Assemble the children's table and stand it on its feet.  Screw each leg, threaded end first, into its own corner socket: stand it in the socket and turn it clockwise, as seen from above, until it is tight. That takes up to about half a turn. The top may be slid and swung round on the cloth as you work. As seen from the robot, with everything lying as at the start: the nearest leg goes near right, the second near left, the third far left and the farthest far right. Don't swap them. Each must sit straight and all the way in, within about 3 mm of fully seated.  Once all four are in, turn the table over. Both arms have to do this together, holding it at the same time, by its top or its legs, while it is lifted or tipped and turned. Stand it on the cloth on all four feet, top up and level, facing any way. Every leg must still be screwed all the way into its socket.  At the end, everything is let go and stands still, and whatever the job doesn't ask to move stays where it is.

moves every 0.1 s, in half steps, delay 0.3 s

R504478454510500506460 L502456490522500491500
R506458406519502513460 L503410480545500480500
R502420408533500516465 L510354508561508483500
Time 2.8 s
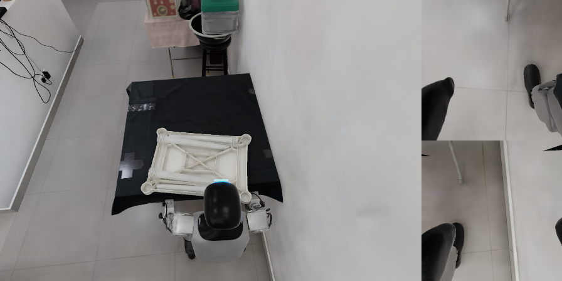C557 R559841355515586549598481504078e550756311 L432836343478590538597517517078e455753306

R497400438541498516484 L514328547569514489500
R500382452543496514494 L506326548558520505500
R504366462544494510500 L496330538549522516500
R506348494542492502500 L494330534543524526500
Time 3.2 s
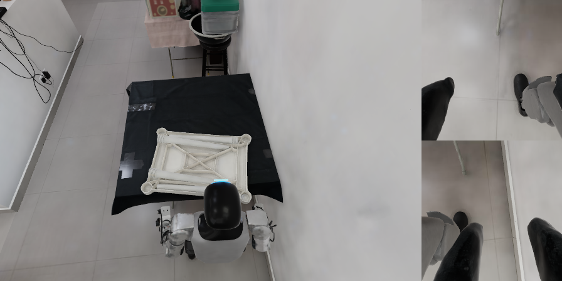C557 R561835335511583554599487501033e551755285 L432822335486582555598505518078e455752282

R505342514540492498500 L495332530539524528500
R505338526538490496500 L497332532535528532500
R505342524536490494500 L499334532531532533500
R505342526534490492500 L506356536516542535486
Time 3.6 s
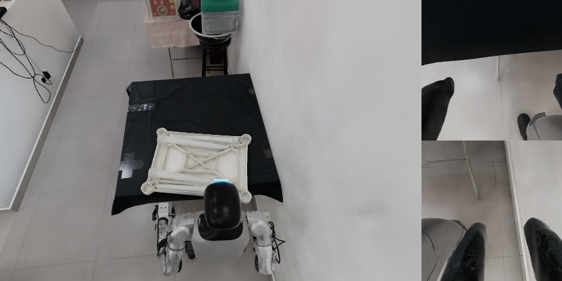C557 R560813328504570572600492503030e550745265 L433795340489563577599510506078e454744268

R503342526532490491500 L512378541502548536486
R494350544529482483500 L516414543488552536492
R487360561525476477500 L516442541478550533500
R474396591514468465500 L516466539472546533500
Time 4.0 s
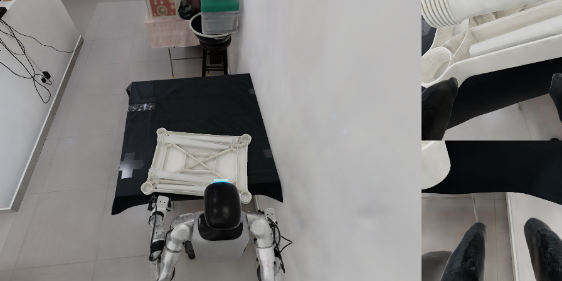C557 R560787332501554584599488507030e550734257 L434769346498550586594530485069e448736263

R467428607504464456500 L516478537469544531500
R461462616494462450500 L516488537467542531500
R467484615488466445500 L514494537463542528500
R485502565488482463500 L510500535461540530500
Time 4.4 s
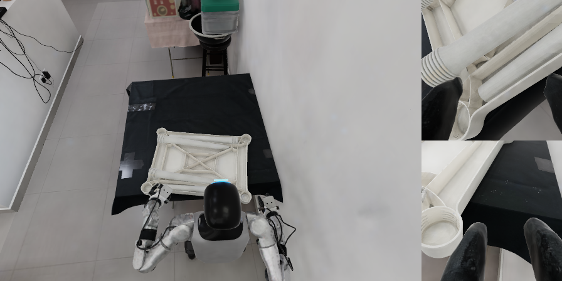C557 R555765345491542590594473522030e558731259 L439760354514563576575543451064e433728273

R505512516489498481500e532490543 L510500535461540528500
R512512493492506494500e512484501 L513506533461540528500
R506500498 L513512533459542528500
R506496500 L515526533457544530500
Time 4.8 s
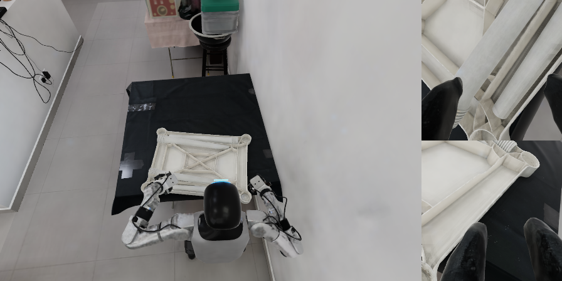C557 R550762362484547587578452541030e575738280 L445758363520580556547542422064e424719292

R504492502 L508536534456542536500
R506494502 L508556542458542538500
R504496500 L508564554462540538500
R504496500 L494544538477524525500
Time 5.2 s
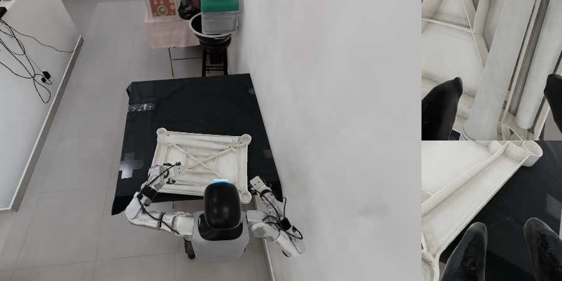C557 R550763361486550585578452541030e576736280 L452758371521593531515528405064e426715312

L479516517489506516500
L482494507
L495486512
L501482516508500498500
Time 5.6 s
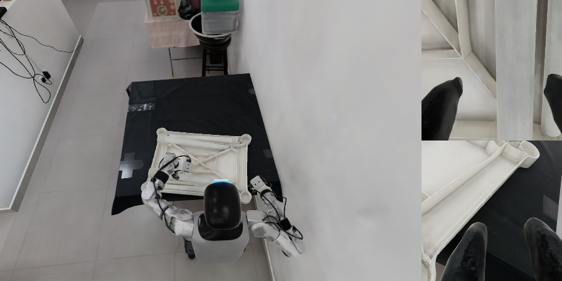C557 R551763362486549586577451540030e576736280 L455769377508599507489508401064e435720329

L501482516508500498500
L501486514506498498500
L500490510
L500494506
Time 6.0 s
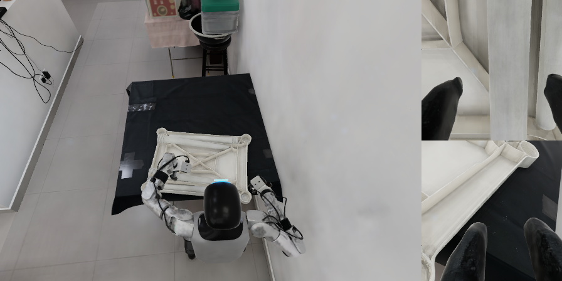C557 R551763362486549586577451540030e576736280 L453769377506600505490506401064e435720329

hold
hold
hold
hold
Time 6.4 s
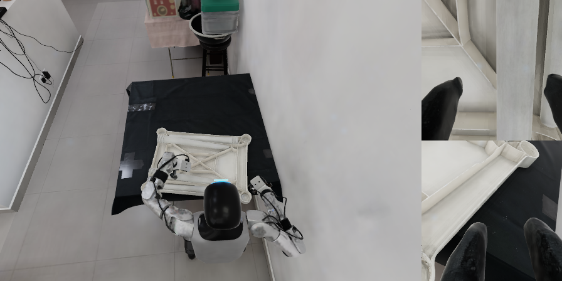C557 R551763362486549586577451540030e576736280 L454768378507599508490508401064e435720329

L492518494500500500491
L483536487500500500491
L477548483
L475546485
L482538491
L486534495
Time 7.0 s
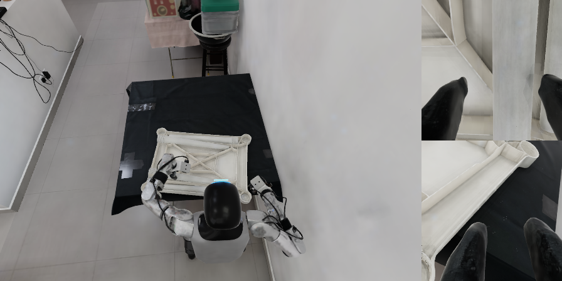C557 R551763362486549586577451540030e576736280 L452772377507599508491508401056e435721328

L492524498500500500460
L496516494498500500460
L498510494498500502460
L498508494498500502463
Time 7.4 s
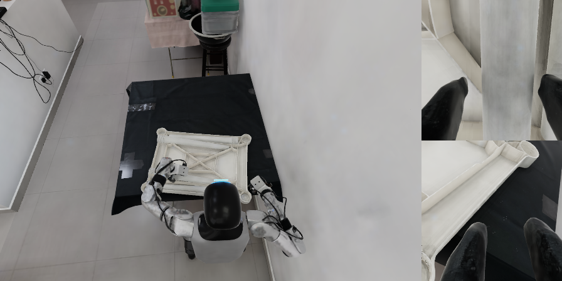C557 R551763362486549586577451540030e576736280 L450777376507599509491510401049e434723326

L498508494498502502463
L498508494498502500463
L498508494
L498508494
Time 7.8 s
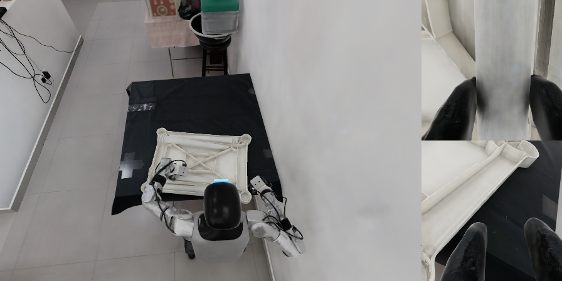C557 R551763362486549586577451540030e576736280 L449778376507599509491510401038e434723326

L498508494
L498508494
L498508494
L498508494
L498508494
L498508494
L498508494
L498508494
L498508494
L500464498500498498490
L502422504504496494490
L507408512513482477490
L515412527526470459490
L509426526530462451490
L503430528532462449490
L495430526534462450490
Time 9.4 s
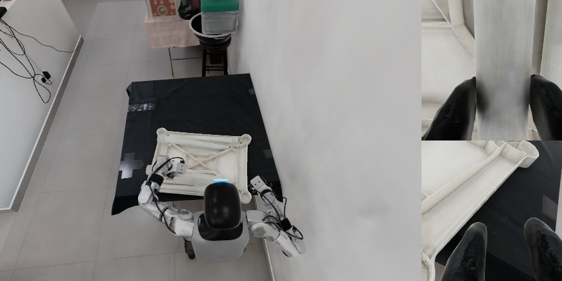C557 R551763362486549586577451540030e576736280 L448768377512598514498514401038e432720324

L489426526536460450490
L481422521538460450490
L477420519538462450490
L469418513540462450490
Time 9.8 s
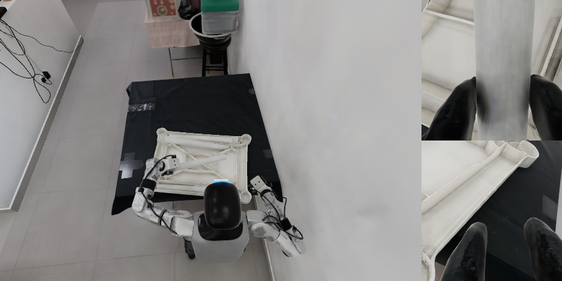C557 R551763362486549586577451540030e576736280 L446760380531589534528526408038e428720317

L466416508540462450490e487490443
L458416502542462452490e489494439
L456416500542462452490
L452420494544464452490
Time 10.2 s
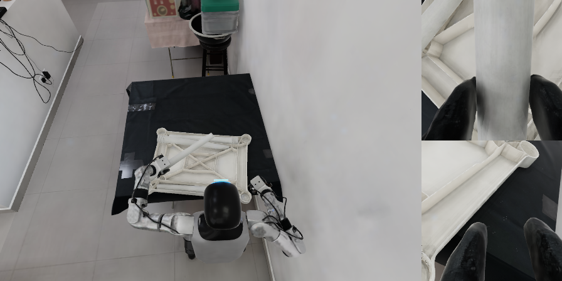C557 R551763362486549586577451540030e576736280 L440752380541570558559529424038e425721306

L446422490544464452490
L441430479544462454490
L437436471542462456490
L436446463540462458490
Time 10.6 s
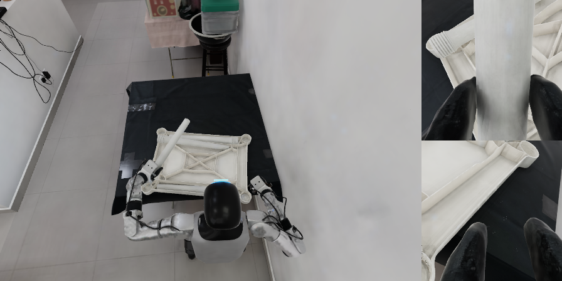C557 R551763362486549586577451540030e576736280 L430744378539546580583521448038e424723295

L436452461540462458490
L442470463536466462490
L448482466532470465490
L451500468529472469490
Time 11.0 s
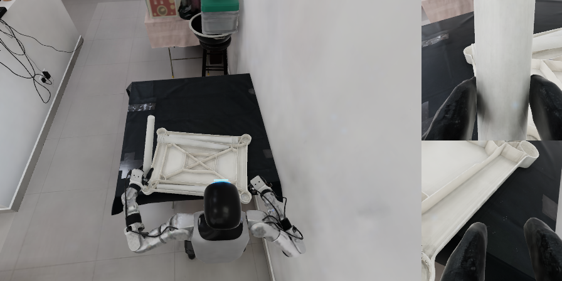C557 R551763362486549586577451540030e576736280 L418739371524519595597504474038e428730286

L451514468527472469490
L467506478519482483490
L484492489510492494490
L496482496506500502490
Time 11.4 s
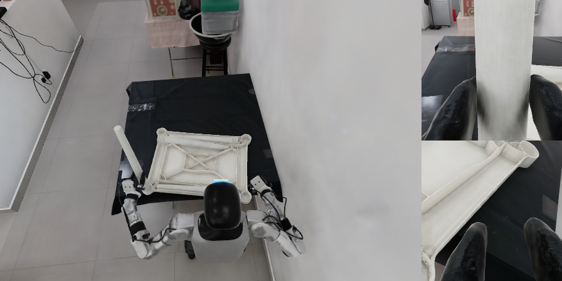C557 R551763362486549586577451540030e576736280 L409741365506499600599484494038e434737282

L498482496506500500490
L498482496506502500490
L498482496506502500490
L500488498
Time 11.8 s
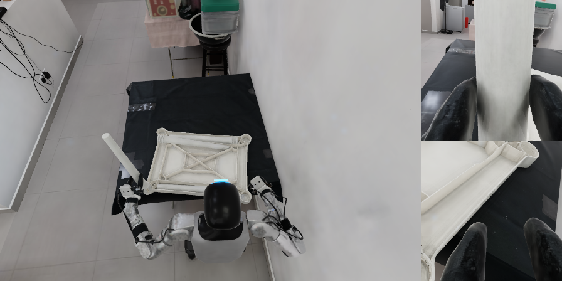C557 R551763362486549586577451540030e576736280 L406743364500495600598479499038e436740282

L500492498
L500496500
hold
hold
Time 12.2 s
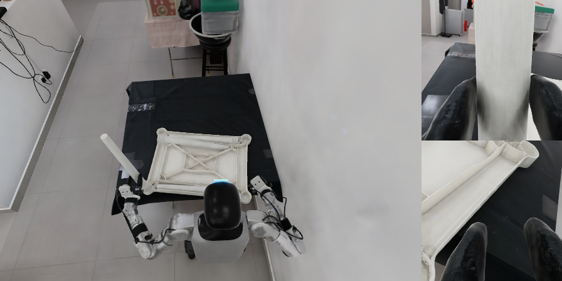C557 R551763362486549586577451540030e576736280 L406741363500493600598479498038e436740282

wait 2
L502506504502500498490
L504512508504498496490
L498522508
L496532508
L490530508
